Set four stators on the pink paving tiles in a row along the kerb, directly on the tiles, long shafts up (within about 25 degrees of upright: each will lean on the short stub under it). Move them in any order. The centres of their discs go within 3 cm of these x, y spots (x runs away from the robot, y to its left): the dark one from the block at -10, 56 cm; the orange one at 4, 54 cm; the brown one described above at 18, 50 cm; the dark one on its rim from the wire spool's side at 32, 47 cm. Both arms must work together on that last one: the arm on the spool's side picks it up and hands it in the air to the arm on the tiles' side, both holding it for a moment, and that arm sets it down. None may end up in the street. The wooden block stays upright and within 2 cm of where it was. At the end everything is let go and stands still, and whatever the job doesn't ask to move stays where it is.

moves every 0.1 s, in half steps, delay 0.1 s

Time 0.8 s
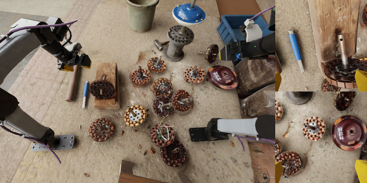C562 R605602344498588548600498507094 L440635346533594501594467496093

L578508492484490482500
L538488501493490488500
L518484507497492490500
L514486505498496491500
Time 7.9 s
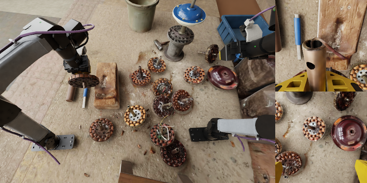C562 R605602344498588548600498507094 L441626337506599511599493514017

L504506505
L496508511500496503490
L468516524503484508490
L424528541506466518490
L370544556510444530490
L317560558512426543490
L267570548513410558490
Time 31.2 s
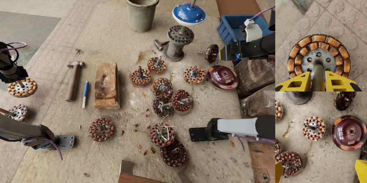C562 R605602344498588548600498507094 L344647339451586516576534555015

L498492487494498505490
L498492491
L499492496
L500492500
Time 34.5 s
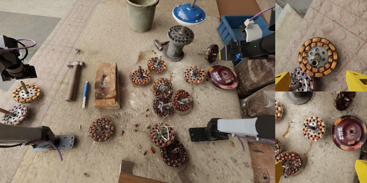C562 R605602344498588548600498507094 L357638337447582520580541543069

L515490487497500492500
L513490490500500493500
L514488492502500493500
L514488495502500493500
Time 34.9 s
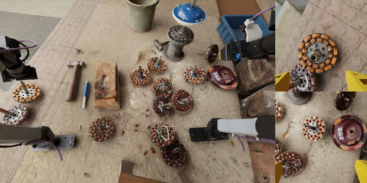C562 R605602344498588548600498507094 L358638336447583518581542542069

L512488496502500493500
L510492500502502493500
L508500501502502493500
L508506501501502494500
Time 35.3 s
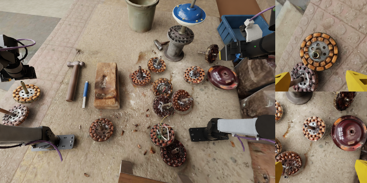C562 R605602344498588548600498507094 L359636335448583519581541542069

L507506502
L504504502
L503504500
hold
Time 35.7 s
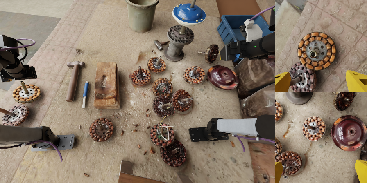C562 R605602344498588548600498507094 L359636335450584519582539542069

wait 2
L511504502499506498500
L542512509495522494500
L588520515489548486500
L640532514483576477500
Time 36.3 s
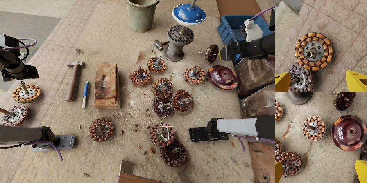C562 R605602344498588548600498507094 L367636338456586525588536531069

L686544499477602472500
L721552473471624467500
L743552442468642464500
L749546406469654461500
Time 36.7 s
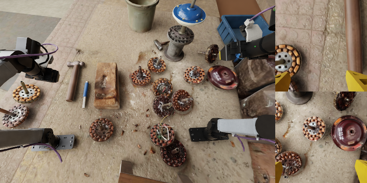C562 R605602344498588548600498507094 L397641338483593534595525479069

L741540369470660460500
L722530336471662457500
L691522314472658456500
L654512304474648455500
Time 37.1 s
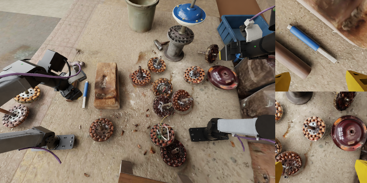C562 R605602344498588548600498507094 L434644317525595518550503414069

L616506307475634456500
L584500324477614459500
L553498354481590467500
L530500396482562476500
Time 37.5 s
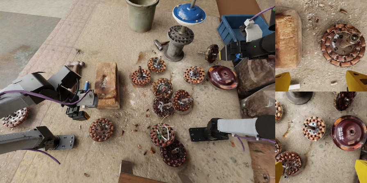C562 R605602344498588548600498507094 L450644292545589489490492401069

L512502436487536485500
L503506463488520491500
L498508474489512496500
L496508478490510497500
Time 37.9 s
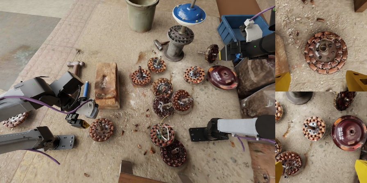C562 R605602344498588548600498507094 L452643287548586481477491403069

L497508480490508500500
L496510481490508500500
L495508484490506500500
L496508488493504500500
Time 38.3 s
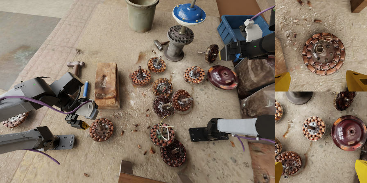C562 R605602344498588548600498507094 L452644285548585477474489404069

L498506494
L499504498
hold
hold
